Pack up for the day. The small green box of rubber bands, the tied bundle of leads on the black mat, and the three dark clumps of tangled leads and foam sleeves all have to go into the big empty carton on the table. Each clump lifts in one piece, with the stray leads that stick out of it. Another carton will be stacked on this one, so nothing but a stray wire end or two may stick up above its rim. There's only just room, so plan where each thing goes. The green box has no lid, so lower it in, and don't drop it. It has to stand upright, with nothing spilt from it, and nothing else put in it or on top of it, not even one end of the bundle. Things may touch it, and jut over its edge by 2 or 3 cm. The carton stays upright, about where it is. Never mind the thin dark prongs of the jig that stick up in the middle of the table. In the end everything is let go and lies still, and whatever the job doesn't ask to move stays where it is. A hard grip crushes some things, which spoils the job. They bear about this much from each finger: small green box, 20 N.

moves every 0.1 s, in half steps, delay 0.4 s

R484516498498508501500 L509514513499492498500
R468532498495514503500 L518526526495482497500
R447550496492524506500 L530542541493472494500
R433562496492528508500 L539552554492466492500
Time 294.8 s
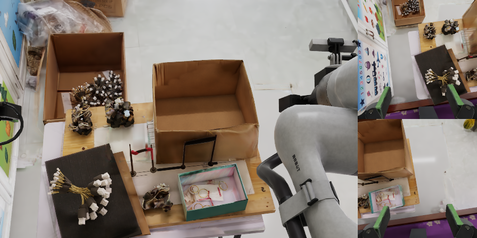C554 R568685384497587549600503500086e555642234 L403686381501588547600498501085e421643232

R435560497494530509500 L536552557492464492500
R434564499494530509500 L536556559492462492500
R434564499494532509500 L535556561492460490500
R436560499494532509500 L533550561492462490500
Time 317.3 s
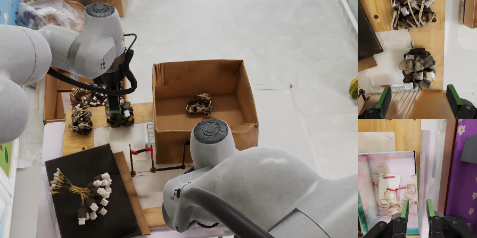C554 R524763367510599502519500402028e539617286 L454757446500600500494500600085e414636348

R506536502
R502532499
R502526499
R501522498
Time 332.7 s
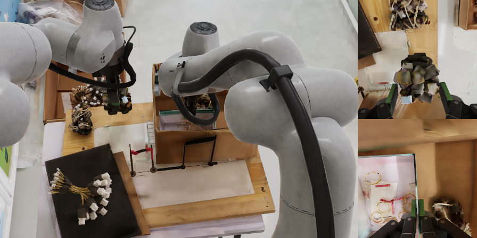C554 R506773445490599494499505600002e545642355 L453751448498600503493497600066e416634346

L503482490497504497490
L500486494
L499494496
hold
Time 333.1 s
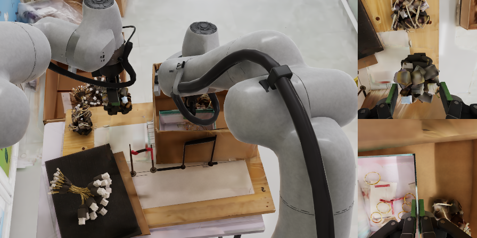C554 R506773445490599495499505600002e545642355 L453750448499600501493499600066e416633346

L501504498
L501504498
L501504498
L501504498
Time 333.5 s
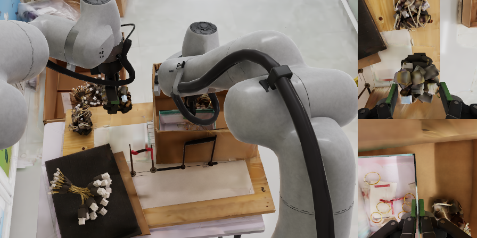C554 R506773445490599495499505600002e545642355 L453748447500600500495500600066e416632344

L501504498
hold
hold
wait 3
R501502498500500500516
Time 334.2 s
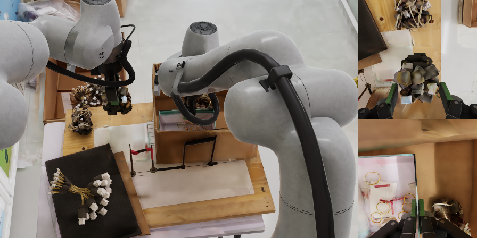C554 R506773445490599495499505600002e545642355 L453748446500600500495500600066e416632344

R501502498500500500516
R501502498500500500514
R503492503502500501505
R505460505
R505432505
R506406502
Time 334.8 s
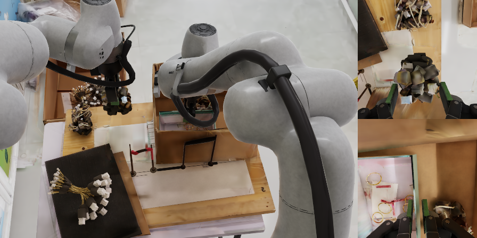C554 R505775444490599494499506600016e545643355 L453749446500600500495500600066e416632344

R508388492
R510400486
R509388482 L500478500
R510380480 L500452500
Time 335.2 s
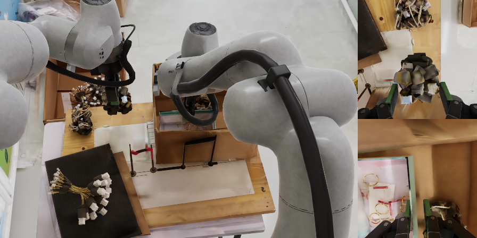C554 R505772446489599496499504600018e545642355 L453748446500600500495500600066e416632344

R515368475494502500500 L500416500
R520358470493502502500 L498384499
R539366455493512502540 L499364496
R555380440495522503540 L502356494
